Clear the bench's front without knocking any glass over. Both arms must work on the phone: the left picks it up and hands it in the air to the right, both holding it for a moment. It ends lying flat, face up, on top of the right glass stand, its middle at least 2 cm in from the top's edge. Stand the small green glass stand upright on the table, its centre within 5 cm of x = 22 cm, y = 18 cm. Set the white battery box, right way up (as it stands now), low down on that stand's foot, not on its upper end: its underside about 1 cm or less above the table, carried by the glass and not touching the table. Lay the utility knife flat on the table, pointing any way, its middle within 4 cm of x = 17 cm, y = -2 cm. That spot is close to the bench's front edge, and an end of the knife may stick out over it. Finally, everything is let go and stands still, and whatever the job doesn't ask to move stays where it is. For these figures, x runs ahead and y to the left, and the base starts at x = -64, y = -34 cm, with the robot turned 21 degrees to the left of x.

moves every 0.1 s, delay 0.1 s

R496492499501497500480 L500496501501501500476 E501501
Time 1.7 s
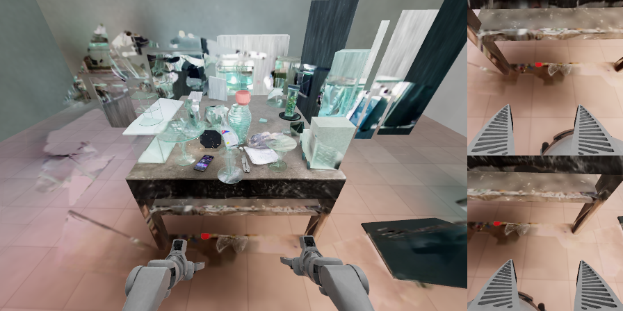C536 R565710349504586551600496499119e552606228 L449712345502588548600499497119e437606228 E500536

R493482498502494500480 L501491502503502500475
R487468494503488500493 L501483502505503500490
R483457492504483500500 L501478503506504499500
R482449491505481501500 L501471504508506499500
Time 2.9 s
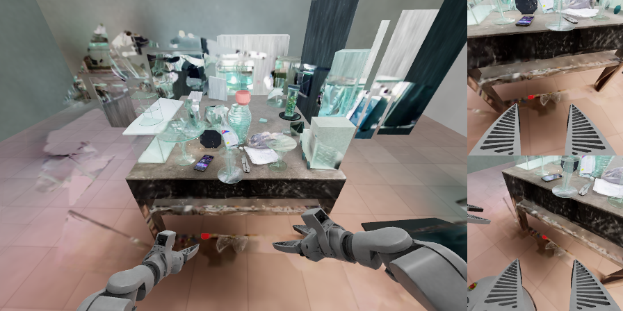C536 R541653342457573553577499564098e591599219 L450679350518567572597499476092e424597208 E500536

R477440496505479504500 L503467503509507498500
R479445496504481504500 L502471503508505498500
R483449498504483503500 L502476502506504498500
R487462500503488503500 L502482502505504498500
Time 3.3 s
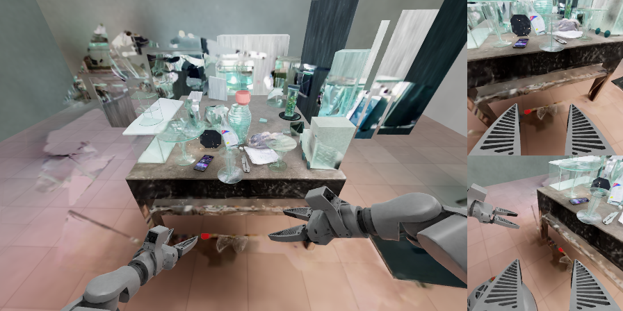C536 R532630339439568541556500583098e603594228 L451666352526558577595499469092e420594204 E500536

R491473501503492502500 L502486502504503498500
R496486501502496501500 L501494500
R499494502 L501498500
R500498501
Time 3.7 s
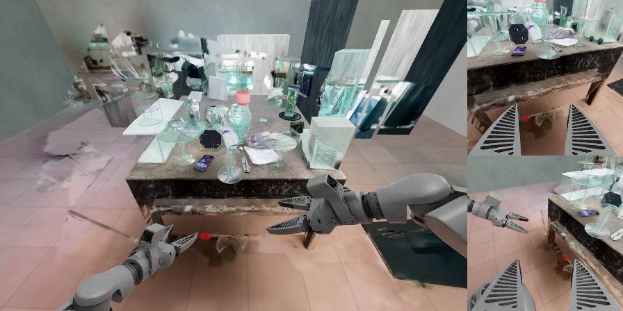C536 R529622339434565537548499588098e607592234 L451662352529554579594499466092e418592202 E500536

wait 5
B505501501
B510501501
B515501500
B519501500
